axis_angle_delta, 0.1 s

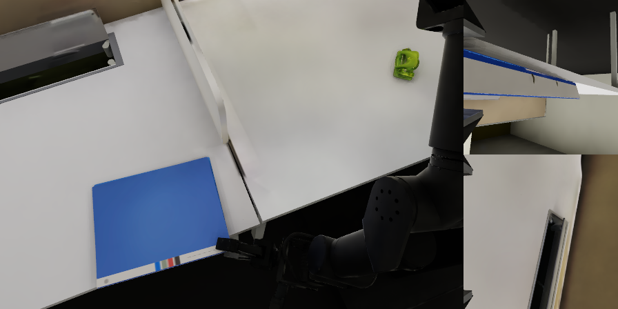R 263 -338 154, 79 21 -58, 29 -96 3, 107. L -86 632 17, 54 83 -16, 9 13 99, 75. Camera -236 635 853, 40 -12 -91, -35 -93 -3

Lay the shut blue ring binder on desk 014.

left position: 0.3 0.3 0.0; rotation: 0.71 -0.35 -0.61 0.1; gripper: 3.4
